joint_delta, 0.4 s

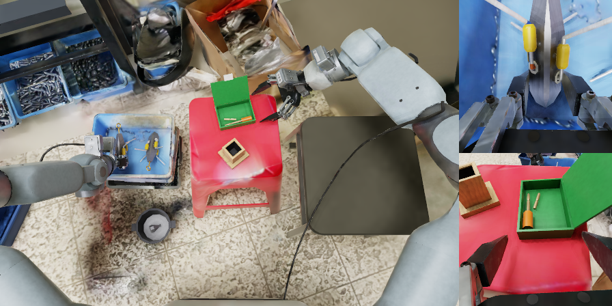R joints 36 61 -102 54 82 19 -74, 558 -64 443, -19 78 -59, 97 23 0, 84. L joints 133 46 -41 -96 -139 -3 -14, 488 380 207, 40 3 -91, 6 -100 -1, 35. Camera 154 3 1285, 31 1 -95, 0 -100 -1

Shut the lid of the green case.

R500500500500500500500501 L505503498501497496495515
